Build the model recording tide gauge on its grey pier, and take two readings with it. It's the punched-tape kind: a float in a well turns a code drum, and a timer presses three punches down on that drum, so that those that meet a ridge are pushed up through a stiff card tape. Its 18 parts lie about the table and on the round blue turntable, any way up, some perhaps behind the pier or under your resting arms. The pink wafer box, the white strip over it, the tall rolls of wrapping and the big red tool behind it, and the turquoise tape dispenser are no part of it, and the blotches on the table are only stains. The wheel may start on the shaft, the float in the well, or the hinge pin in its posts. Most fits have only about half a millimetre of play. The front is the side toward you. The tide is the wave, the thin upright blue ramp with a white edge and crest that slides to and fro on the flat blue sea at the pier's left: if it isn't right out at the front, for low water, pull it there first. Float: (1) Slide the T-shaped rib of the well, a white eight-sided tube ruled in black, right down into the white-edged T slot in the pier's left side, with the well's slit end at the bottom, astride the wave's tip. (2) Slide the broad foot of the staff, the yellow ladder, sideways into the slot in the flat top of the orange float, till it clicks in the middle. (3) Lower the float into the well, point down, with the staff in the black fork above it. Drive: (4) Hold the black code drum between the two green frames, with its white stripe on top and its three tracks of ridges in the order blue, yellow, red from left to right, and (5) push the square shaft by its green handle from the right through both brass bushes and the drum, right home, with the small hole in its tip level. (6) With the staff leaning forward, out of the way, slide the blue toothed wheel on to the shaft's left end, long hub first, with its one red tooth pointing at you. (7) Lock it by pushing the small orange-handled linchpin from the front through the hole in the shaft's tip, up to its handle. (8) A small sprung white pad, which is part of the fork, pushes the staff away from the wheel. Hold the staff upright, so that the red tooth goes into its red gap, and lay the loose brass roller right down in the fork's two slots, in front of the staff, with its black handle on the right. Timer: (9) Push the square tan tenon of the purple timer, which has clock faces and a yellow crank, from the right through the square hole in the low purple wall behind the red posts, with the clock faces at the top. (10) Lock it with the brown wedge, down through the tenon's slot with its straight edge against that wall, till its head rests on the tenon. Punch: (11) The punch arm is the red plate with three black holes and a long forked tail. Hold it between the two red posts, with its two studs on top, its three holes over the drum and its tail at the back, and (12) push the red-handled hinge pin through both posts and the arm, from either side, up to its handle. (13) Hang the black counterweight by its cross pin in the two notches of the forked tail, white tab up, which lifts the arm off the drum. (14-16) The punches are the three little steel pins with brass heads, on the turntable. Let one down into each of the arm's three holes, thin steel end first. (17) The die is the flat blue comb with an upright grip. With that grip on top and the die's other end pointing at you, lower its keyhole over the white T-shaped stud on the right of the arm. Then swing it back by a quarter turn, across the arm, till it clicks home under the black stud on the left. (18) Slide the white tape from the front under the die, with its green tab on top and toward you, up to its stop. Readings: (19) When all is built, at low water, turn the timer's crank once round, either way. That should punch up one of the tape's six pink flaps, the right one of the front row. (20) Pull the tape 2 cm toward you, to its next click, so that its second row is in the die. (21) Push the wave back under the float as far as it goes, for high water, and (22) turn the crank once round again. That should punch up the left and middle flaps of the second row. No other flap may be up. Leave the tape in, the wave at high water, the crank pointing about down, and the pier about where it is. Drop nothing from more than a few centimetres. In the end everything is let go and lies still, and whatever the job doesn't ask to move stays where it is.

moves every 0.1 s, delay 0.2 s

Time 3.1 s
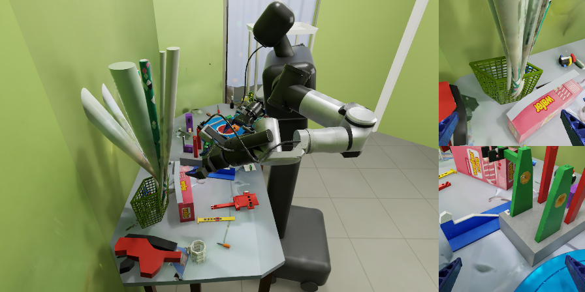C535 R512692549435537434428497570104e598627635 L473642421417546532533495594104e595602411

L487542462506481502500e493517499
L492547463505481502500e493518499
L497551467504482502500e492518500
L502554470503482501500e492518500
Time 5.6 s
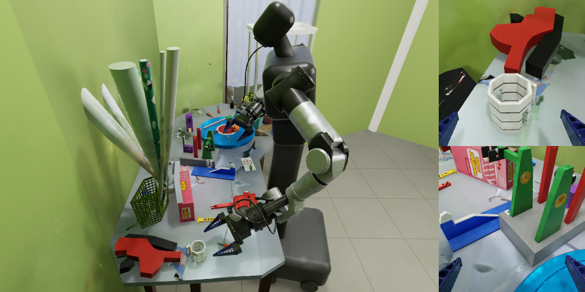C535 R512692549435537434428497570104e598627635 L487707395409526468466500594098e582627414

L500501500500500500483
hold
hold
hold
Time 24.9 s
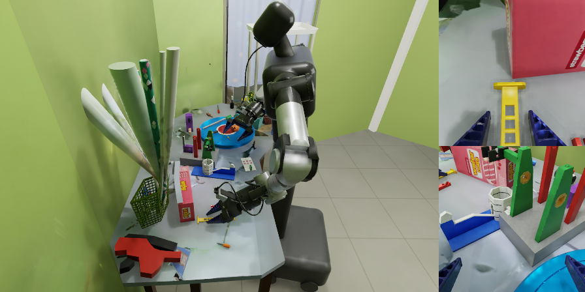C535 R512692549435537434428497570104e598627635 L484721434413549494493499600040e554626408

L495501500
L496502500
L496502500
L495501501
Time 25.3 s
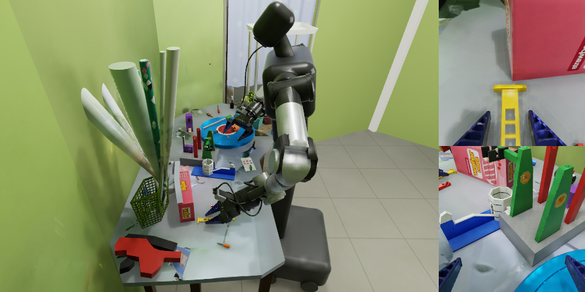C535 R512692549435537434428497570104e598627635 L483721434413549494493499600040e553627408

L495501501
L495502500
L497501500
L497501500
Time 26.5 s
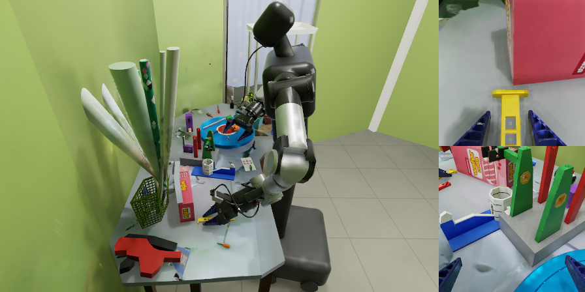C535 R512692549435537434428497570104e598627635 L480723434413549494493499600040e553628409

hold
L500500500
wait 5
L500500500500500500460
L500500500500500500460
L500500500500500500475
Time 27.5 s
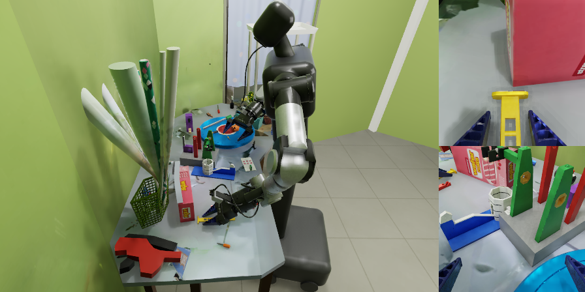C535 R512692549435537434428497570104e598627635 L480723434413549494493499600025e553628409

L500500500500500500483
L500500500500500500483
L500500500500500500483
L500491500
L500481500
L499470500
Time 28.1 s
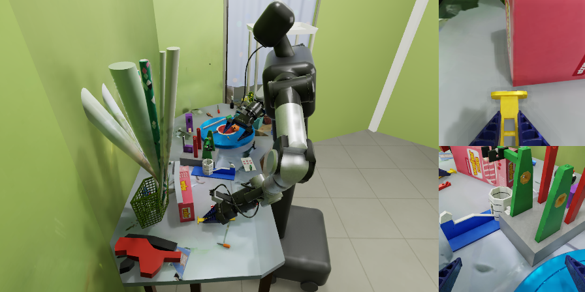C535 R512692549435537434428497570104e598627635 L480722434413549494493499600018e552626408

L499464501
L499462501
L499462501
L499478501
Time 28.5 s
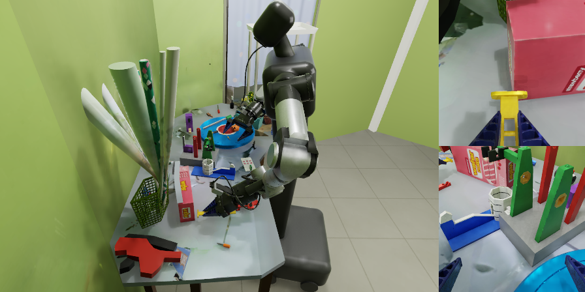C535 R512692549435537434428497570104e598627635 L480708434413549494493499600018e551617404

L499493502
hold
hold
hold
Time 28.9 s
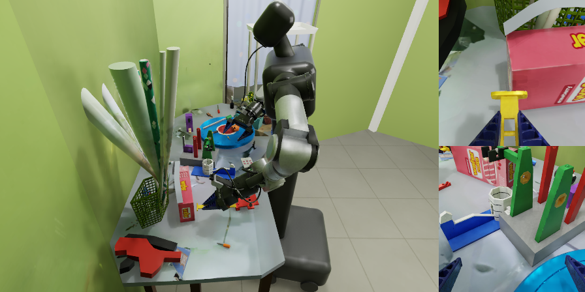C535 R512692549435537434428497570104e598627635 L480703434413549494493499600018e550611403

hold
R499499501e497499501
R495498503500502500500e496499502
R489496507500504501500e496499502
R485493509500505501500e496499502
R480492514501507502500e495499502
R476490517501509502500e494499502
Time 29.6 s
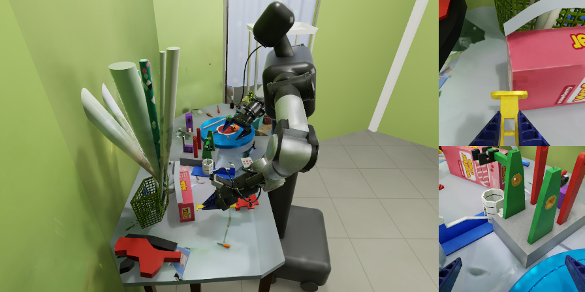C535 R508691552431537438432497573104e597626636 L480703434413549494493499600018e550611403

R474490521501510501500e493498503
R473490524502510501500e492497504
R472492526503511501500e491497504
R473493528503511499500e490497504
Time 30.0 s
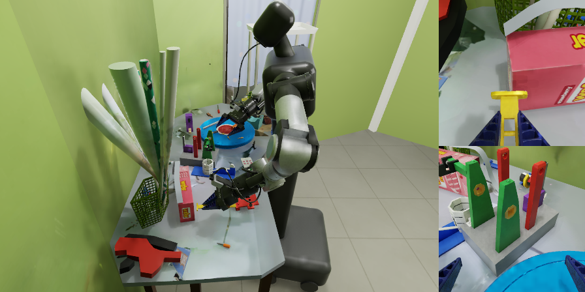C535 R498688561422537449444495582104e594626637 L480703434413549494493499600018e550611403

R476495530504511497500e490496504
R479496531504512497500e490496504
R483499530505511495500e489496504
R488502529506510493500e489495504
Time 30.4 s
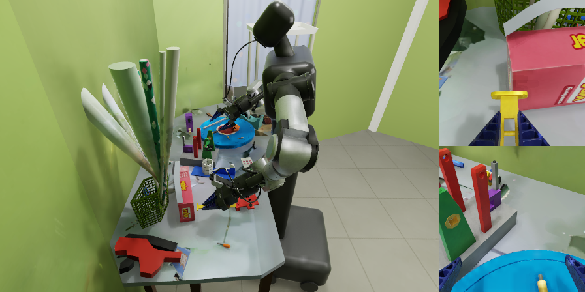C535 R488686574416542466459492591104e590624638 L480703434413549494493499600018e550611403

R492503527506509492500e488495504
R498506524506507490500e488494504
R503507522506506488500e489494504
R508507518506505486500e489494503
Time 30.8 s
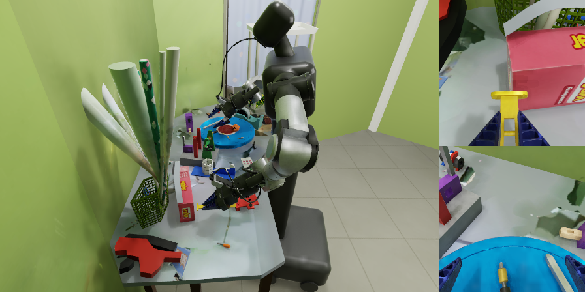C535 R485690585419556481470489595104e585623640 L480703434413549494493499600018e550611403

R512507514506502486500e489494503
R517507511506500485500e489493503
R522507508506499484500e490493503
R525505504505497484500e490493503
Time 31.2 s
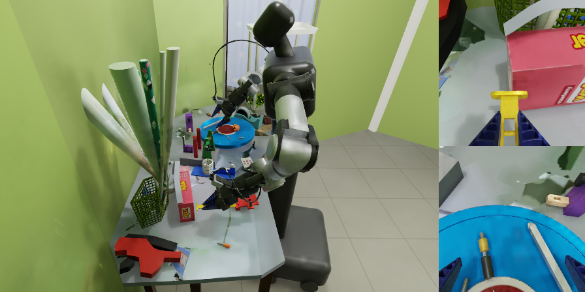C535 R492694592434575491471487595104e581620641 L480703434413549494493499600018e550611403

R527503502504495485500e492492503
R529501501504494485500e492493503
R530499499504493485500e492494502
R529497498503493486500e492494502
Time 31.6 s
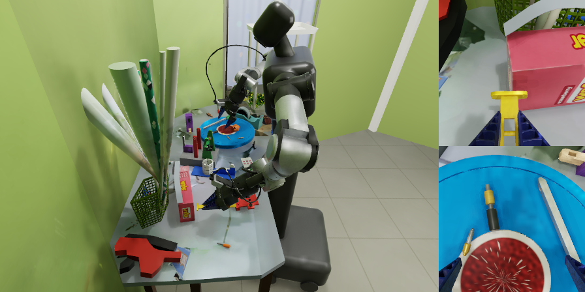C535 R504697593455589493462489592104e577617642 L480703434413549494493499600018e550611403

R527495498502492487500e494494502
R526494498502492488500e495494501
R523494499501493490500e495495501
R520494499501494492500e497495501
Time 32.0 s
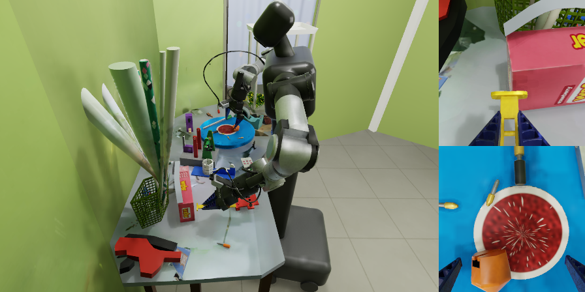C535 R517696592475597492450495587104e575615643 L480703434413549494493499600018e550611403

R516495500501495493500e497497501
R512496499500496495500e497498500
R506497500500498498500e498498500
R502498500e499499500
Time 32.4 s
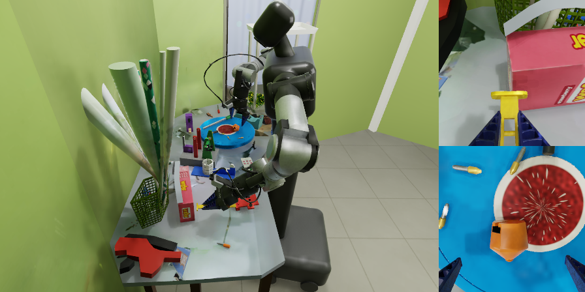C535 R524694592487599491444500583104e573614643 L480703434413549494493499600018e550611403

hold
hold
hold
hold
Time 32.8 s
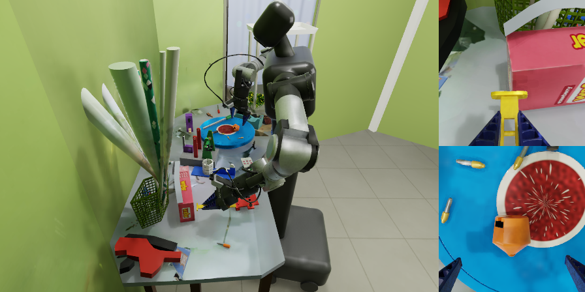C535 R525694592487599491443500582104e573614643 L480703434413549494493499600018e550611403

R500500500500500500462
R500500500500500500462
R500500500500500500476
R500500500500500500495
hold
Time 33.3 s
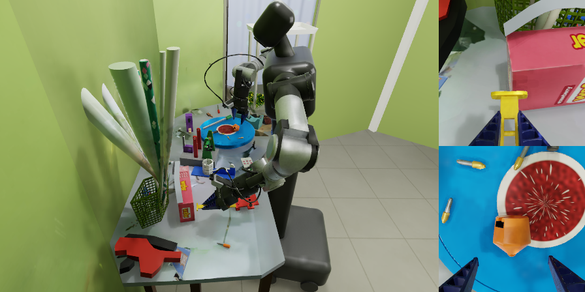C535 R525693592487599491443500582066e573614643 L480703434413549494493499600018e550611403

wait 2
R499504499500501499500
R498507498499503499500
R498511499500503499500
R499514500
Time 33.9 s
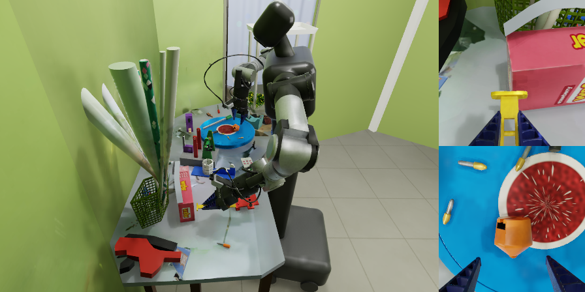C535 R524695591487599490444501583066e573615642 L480703434413549494493499600018e550611403

R500512500
R499511500
R499513500
R500509501
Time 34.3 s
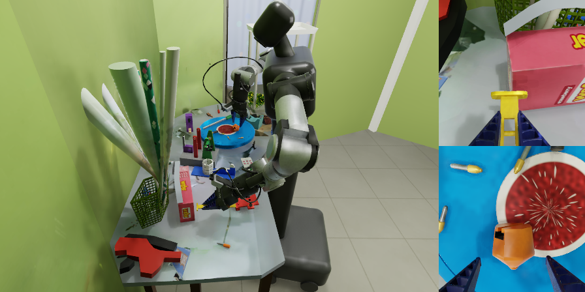C535 R523699590488599491445501584066e572618641 L480703434413549494493499600018e550611403

R501508501
R500509500
R501508500
R500507501
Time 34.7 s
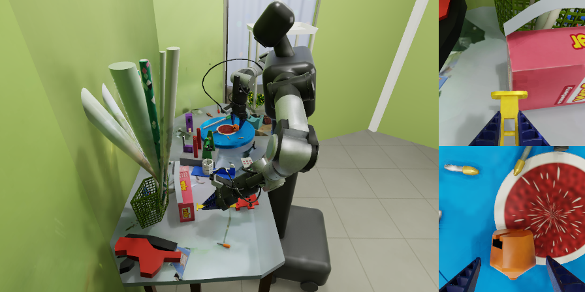C535 R523702590488599491445501584066e572620640 L480703434413549494493499600018e550611403

R500505501
R501502501
R501501501500501500460
R501501501500501500460
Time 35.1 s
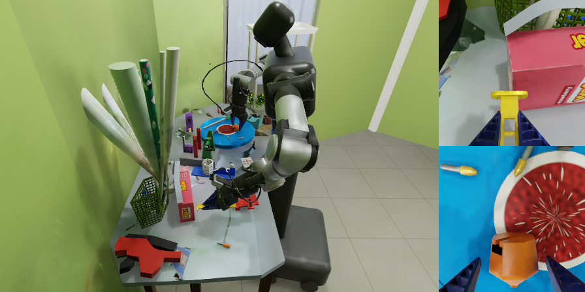C535 R523704590488599491445501584066e572621640 L480703434413549494493499600018e550611403

R500501501500500500460
R500501501500500500460
R500501501500500500460
R501501501500500500460
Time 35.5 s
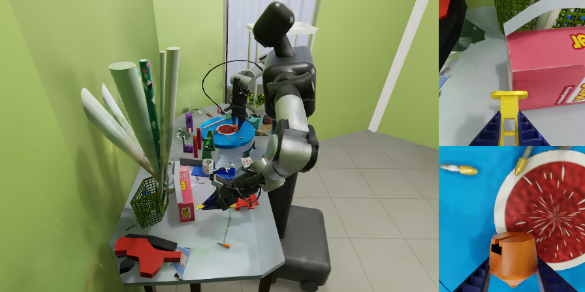C535 R523704590488599491445501584044e573621640 L480703434413549494493499600018e550611403

R501494501
R500486501
R499478499
R498475499
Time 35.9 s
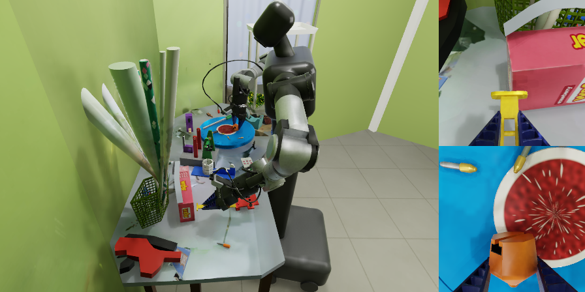C535 R524702590488599491446502584044e572620641 L480703434413549494493499600018e550611403

R498484499
R498494500
hold
hold
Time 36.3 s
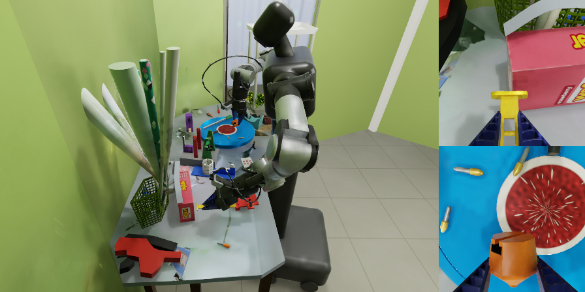C535 R523696591488599491446501584044e572617642 L480703434413549494493499600018e550611403

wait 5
L500501501501499500490e501501500
L501502503505498499490e502500500
L502502506510497497490e504497499
L503503509514495496490e507496498
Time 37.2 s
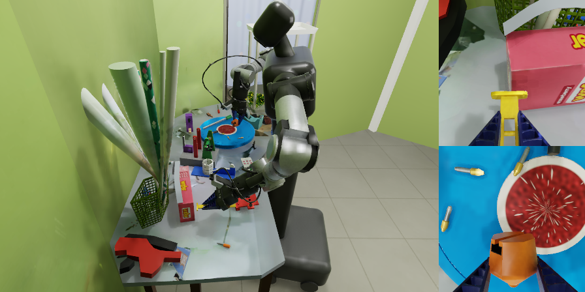C535 R523695590488599491445501584044e572616642 L480703435413549495491496600018e550611403

L503502513518493495490e508496498
L504502517523492494490e510494498
L503499520526491494490e511493498
L504496522527491492490e512491498
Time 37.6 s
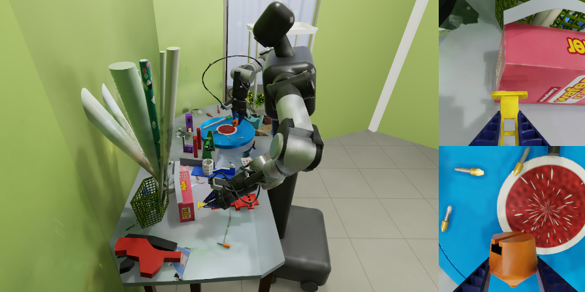C535 R523695590488599491445501584044e572616642 L481704441418557503479466591018e554609402

L504491525529491491490e513489498
L504487527530490491490e513488498
L505483528530490490490e513487498
L506479530531491489490e513486498
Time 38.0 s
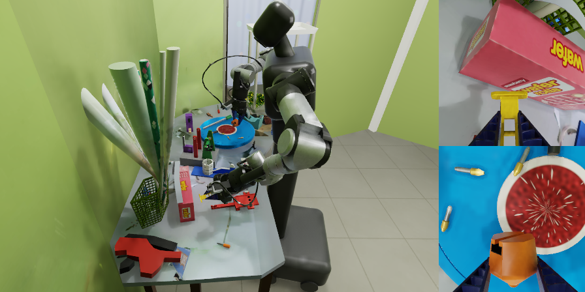C535 R523695590488599491445501584044e572616642 L483701451424563516462438569018e558605401

L507475531530492488490e512484499
L509472531529494487490e511484499
L510469532528495487490e510483500
L513468530525496486490e509483500
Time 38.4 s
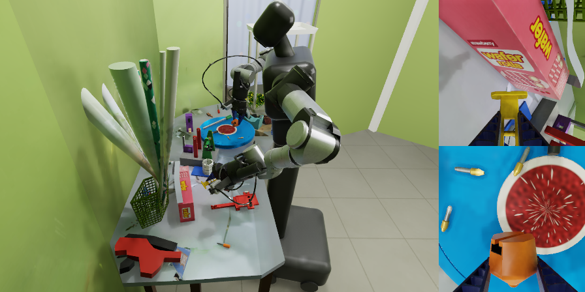C535 R523695590488599491445501584044e572616642 L486691465433564537443423530018e563599400

L515468530523498486490e508483500
L517469528521499486490e506484501
L518472525518500486490e505485501
L518474522515500487490e504486501
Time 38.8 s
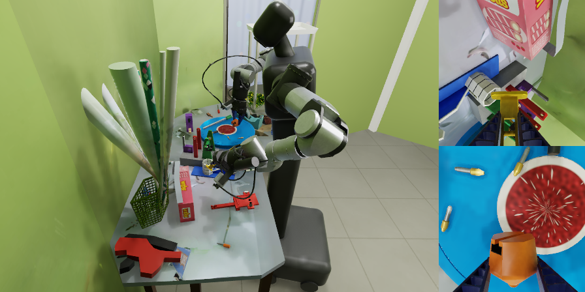C535 R523695590488599491445501584044e572616642 L492678477444561556426432500018e567593401

L516478518512501489490e504488501
L515482515510502491490e503491501
L511487511507501493490e502493501
L507493506504500495490e501496501
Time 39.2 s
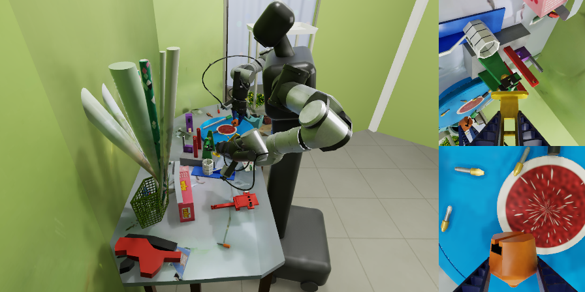C535 R523695590488599491445501584044e572616642 L499669485455557568416447489018e568588401

L503497502e500498500
hold
hold
hold
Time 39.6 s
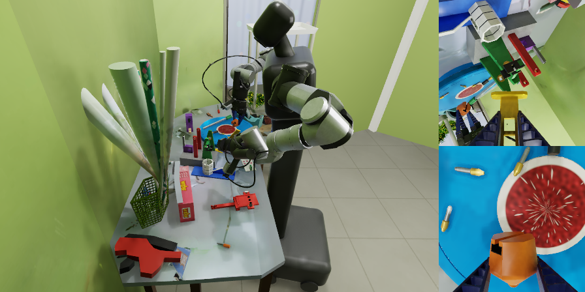C535 R523695590488599491445501584044e572616642 L500667487457557570414451487018e568587401

hold
L500500501501500499490e500501500
L499498502504499497490e502505500
L498495503509497494490e505511500
L497492505513496490490e507517500
L497490507517496487490e507522500
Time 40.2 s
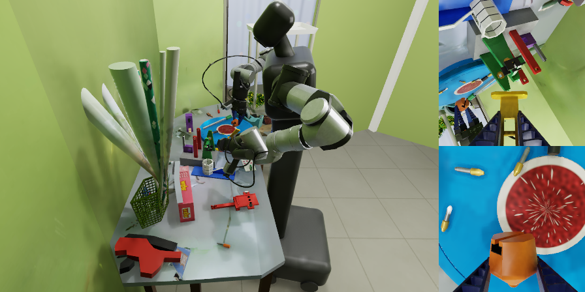C535 R523695590488599491445501584044e572616642 L500665488459553574411459480018e570591401

L498488509519497485490e507528501
L499486511521498482490e505532502
L501483513523500481490e502534504
L504482515523502480490e500536505
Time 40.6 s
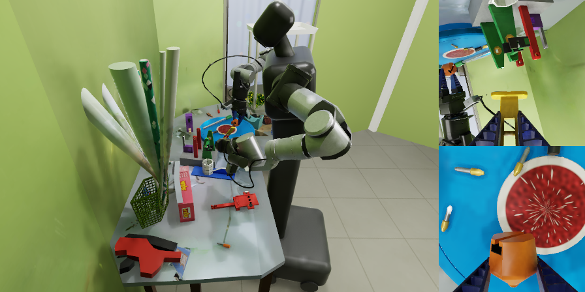C535 R523695590488599491445501584044e572616642 L500660492467541585406485470018e572600402

L506482515522504480490e497537507
L508481516521507480490e494536508
L509482515519508481490e491533509
L510484513516509484490e490529509
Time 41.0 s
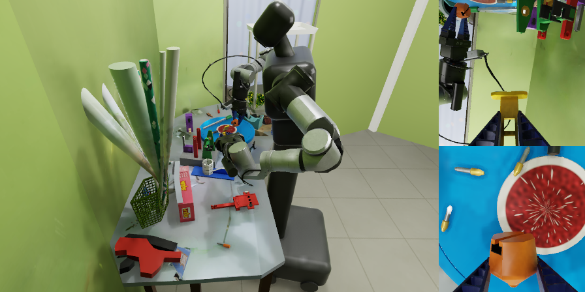C535 R523695590488599491445501584044e572616642 L504652499482518597406525478018e571614404

L509486510513509486490e490524508
L507490507509507490490e492518507
L504495505505504495490e495511504
L501499502502502498490e497505502
